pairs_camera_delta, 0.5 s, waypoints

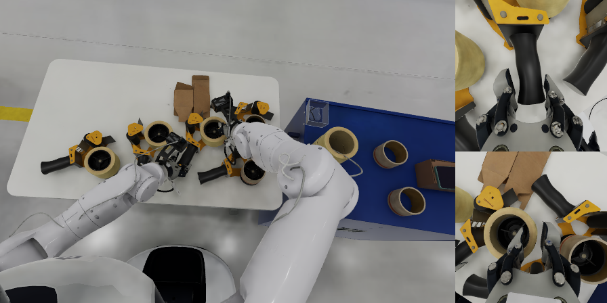R -11 -106 938, -37 -31 88, 89 -39 23, 32. L -163 41 926, 38 -18 91, 82 51 -24, 54. Camera 934, 8 -34 -94

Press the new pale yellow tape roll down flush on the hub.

R: position x=-10 y=-4 z=-23 rotation rx=+0.3 ry=+1.5 rz=+1.0 grip=+40 | L: position x=+0 y=+0 z=+0 rotation rx=-0.1 ry=-0.1 rz=+0.0 grip=-41
